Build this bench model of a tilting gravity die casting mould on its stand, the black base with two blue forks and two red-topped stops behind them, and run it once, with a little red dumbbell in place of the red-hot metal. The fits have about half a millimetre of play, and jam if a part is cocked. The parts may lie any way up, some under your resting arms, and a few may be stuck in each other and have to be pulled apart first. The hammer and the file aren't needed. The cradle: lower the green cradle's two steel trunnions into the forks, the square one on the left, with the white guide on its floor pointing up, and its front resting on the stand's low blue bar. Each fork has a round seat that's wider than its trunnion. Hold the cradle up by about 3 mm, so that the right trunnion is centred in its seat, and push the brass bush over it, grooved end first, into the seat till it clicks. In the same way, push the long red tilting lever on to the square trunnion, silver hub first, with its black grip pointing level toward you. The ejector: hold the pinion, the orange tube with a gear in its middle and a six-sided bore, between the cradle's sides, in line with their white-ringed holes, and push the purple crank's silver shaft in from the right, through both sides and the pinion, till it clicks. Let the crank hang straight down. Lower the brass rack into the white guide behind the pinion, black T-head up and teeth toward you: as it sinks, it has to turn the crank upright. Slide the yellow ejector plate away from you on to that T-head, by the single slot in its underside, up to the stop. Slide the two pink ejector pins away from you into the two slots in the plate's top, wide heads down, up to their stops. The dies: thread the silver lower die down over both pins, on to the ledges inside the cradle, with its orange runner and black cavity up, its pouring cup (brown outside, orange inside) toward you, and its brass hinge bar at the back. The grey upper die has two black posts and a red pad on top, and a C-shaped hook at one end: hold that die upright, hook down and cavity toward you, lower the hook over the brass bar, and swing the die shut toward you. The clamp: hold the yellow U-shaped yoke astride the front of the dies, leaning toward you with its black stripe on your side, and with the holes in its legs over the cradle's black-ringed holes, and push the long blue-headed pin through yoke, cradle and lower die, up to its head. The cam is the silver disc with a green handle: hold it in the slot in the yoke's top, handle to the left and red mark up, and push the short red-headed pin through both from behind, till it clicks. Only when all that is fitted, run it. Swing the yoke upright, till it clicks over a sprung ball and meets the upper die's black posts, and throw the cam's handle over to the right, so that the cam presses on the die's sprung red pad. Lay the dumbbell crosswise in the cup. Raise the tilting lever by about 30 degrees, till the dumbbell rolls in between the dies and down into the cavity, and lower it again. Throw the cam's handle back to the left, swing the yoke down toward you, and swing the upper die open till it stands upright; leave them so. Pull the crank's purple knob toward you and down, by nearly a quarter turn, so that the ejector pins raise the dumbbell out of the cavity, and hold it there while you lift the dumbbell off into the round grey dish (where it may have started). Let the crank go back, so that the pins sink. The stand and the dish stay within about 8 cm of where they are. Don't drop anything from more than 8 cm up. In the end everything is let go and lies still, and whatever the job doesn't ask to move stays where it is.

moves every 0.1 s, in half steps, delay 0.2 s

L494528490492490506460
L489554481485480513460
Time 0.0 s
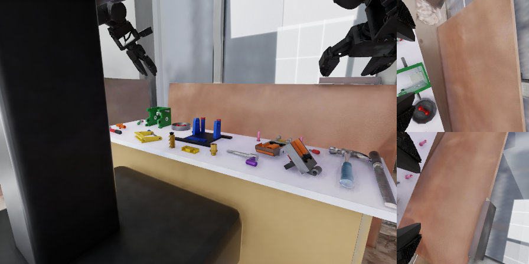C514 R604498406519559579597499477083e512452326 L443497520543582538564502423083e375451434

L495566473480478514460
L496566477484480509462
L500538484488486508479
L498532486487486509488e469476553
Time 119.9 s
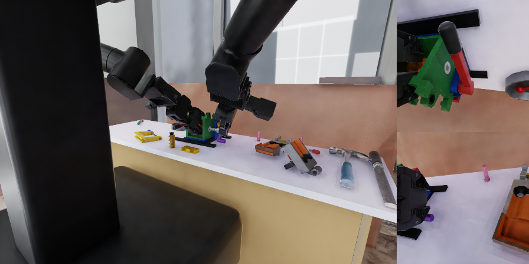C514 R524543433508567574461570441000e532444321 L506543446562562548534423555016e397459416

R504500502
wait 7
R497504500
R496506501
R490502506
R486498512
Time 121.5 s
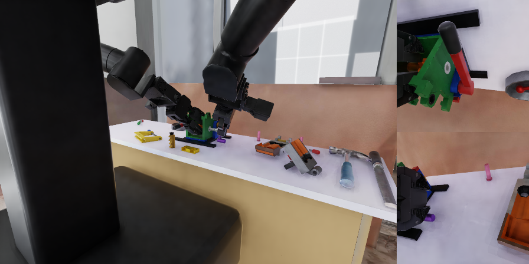C514 R523544434509567574461570441000e531445322 L506543446562562548534423555016e397459416

R481498511
R478498511
R475496514
R500500500500500500500
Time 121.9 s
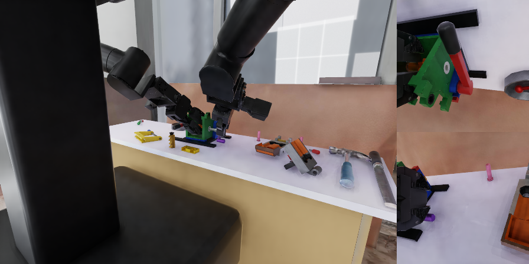C514 R523544435510567573461571441000e530446323 L505543446562562548534423555016e397459416

R500500500
hold
hold
hold
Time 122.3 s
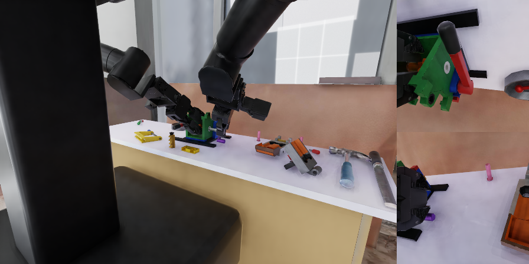C514 R523545435511567573461570440000e530446323 L505543446562562548534423555016e397459416

R492498506
R488498508
R487498509
R482498513
R478498514
R500500500500500500500
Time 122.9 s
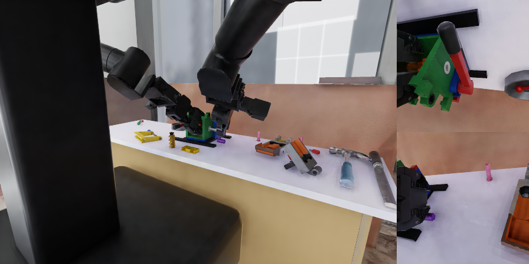C514 R523545435512568573462571441000e529447324 L505543446562562548534423555016e397459416

R500500500
hold
hold
hold
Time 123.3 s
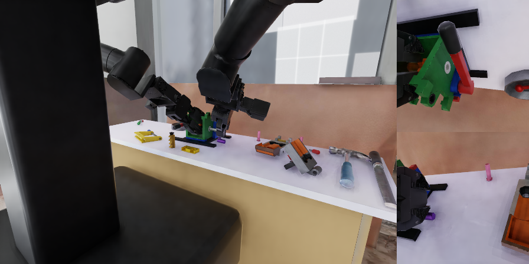C514 R523545436512568573462571440000e529447324 L506543446562561548534423554016e397459416

R496492495
R495486488
R502490490
R512500495
R516502500
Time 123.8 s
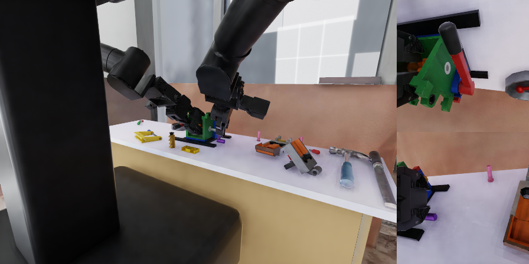C514 R522544435511567573462571441000e529446323 L506543446562562548534423555016e397459416

R510500499
R507500499
hold
hold
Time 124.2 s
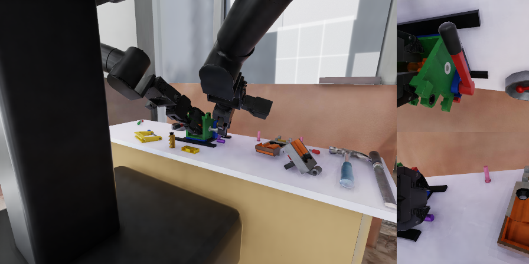C514 R524544435511567573462571441000e530446323 L506543446562562548534423555016e397459416

R500500497
R499500498
R493500501
R490500503
R485500504
R488500508
R488500508
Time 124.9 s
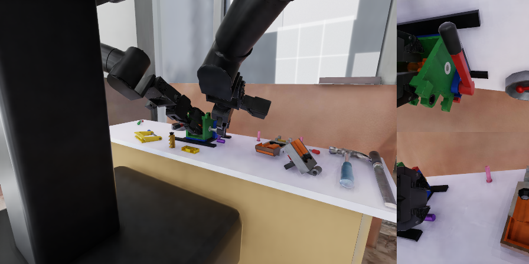C514 R523544435512568573462571441000e529446323 L506543446562562548534423555016e397459416

R487500506
R487502506
R485500507
R487500506
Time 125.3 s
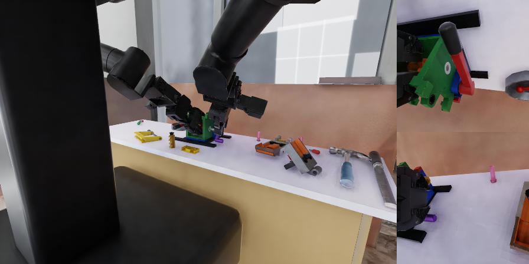C514 R521544437512567573462571441000e528447324 L506543446562562548534423555016e397459416

R487500506
R485500507
R482500507
R478498508
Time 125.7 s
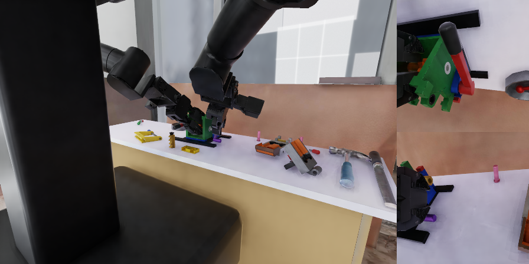C514 R520544438512568573462571441000e527448325 L506543446562562548534423555016e397459416

R475498511
R472498513
R500500500500500500500
R500500500 L502498496
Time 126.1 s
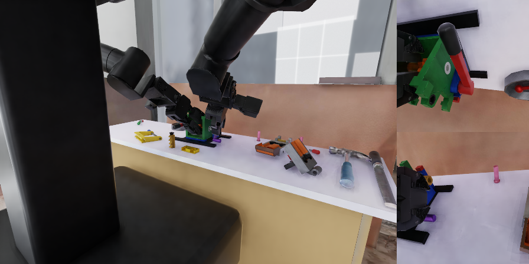C514 R519544438514568572462571440000e526449325 L505543446562562548534423554016e397459416

L502498496
L502500496
L502500496
L502500496
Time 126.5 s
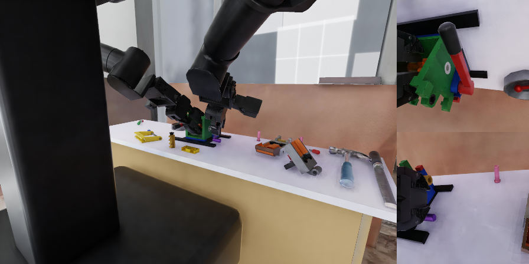C514 R519544439514568572462571440000e526449326 L505543446562562549534423554016e397459416

hold
L503500497
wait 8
R493500504
R490500506
R488500508
R500500500500500500500
L502500496
L502500496
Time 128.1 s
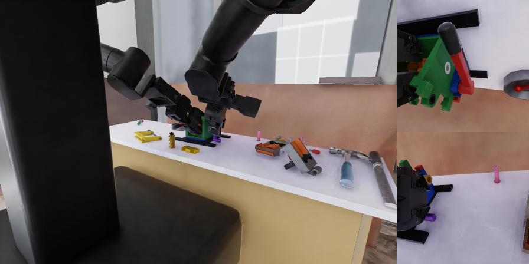C514 R519545439515568572463571441000e525450326 L505543447562562549534423554016e397459417

L502500496
L502500496
L502498496
L502498496
L502498496
L502498496
L502498496
L502498496
L502498496
L502498496
L502498496
R494500502 L502498496
R490500506 L502498496
R488500508 L502498496
R484500509 L502498496
R481498511 L503498495
R479498510 L503500495
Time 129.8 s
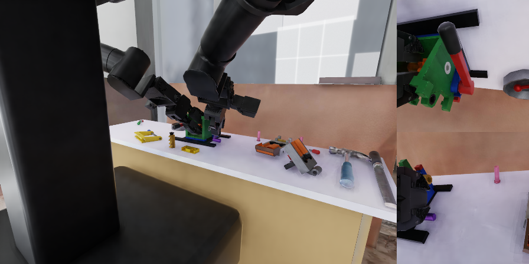C514 R519545439516568572463571441000e524450326 L505543447562562549534423554016e397459417

R476498512 L504500492
R472498513 L504500492
R500500500500500500500 L505500490
R500500500 L505500488
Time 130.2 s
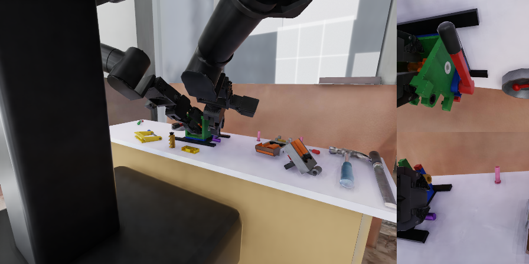C514 R519545440517568571463572441000e524451327 L505543448562561549534423554016e397459417

L505500488
L505500488
L505500488
R496498498 L506500492
R495494497 L508500494
R495494497 L506500492
R493496498 L505500493
R494498500 L505500493
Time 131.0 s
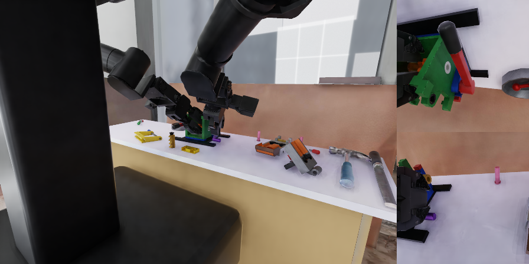C514 R519545440517568571463572441000e523451327 L505543448562561549534423554016e397459417

R494498500 L505500493
R494498500 L505500493
R494498500 L505500493
R494498500 L505500493
R494498500 L505500493
R493498498 L503500495496506495490
R492498499 L502500496495510491490
R493498501 L503500497495508494490
R493498501
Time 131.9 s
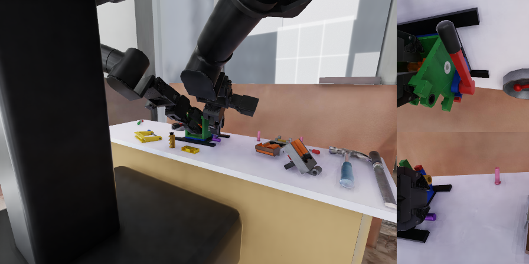C514 R519544440517568571463572441000e523450327 L505543448564561547533423554016e396459418

hold
hold
hold
hold
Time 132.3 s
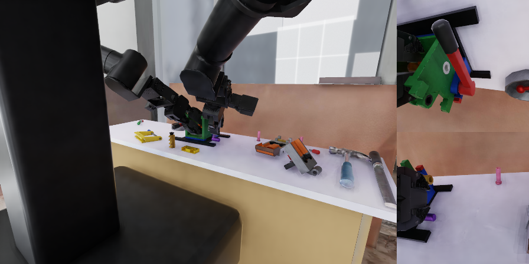C514 R518544440517568571463572441000e523450327 L505543448566560545533423555016e394459420

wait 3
R496500501 L503500500
R493500504
R488502505
R488502505
R487502506
R482500507
R481500508
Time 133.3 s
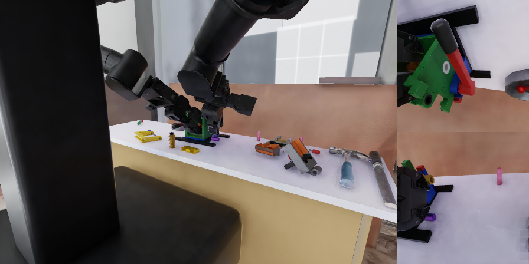C514 R518544440518568571463572441000e522451327 L505543448566560545533423555016e394459420

R500500500500500500500 L500500500
hold
hold
hold
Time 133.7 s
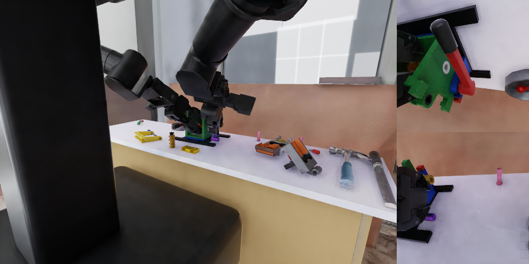C514 R518544440519568571464572441000e522451327 L505543448566560545533423555016e394459420

hold
R494500502
R490500506
R490500506
R485500507
R481500511
R481500511
R500500500500500500500
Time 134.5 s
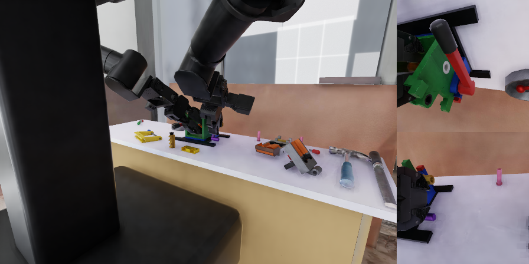C514 R517544440520568571464572441000e521452328 L505543448566560545533423555016e394459420

R500500500
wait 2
L502500496500500500514
L502500496500500500508
L500500497500500500505
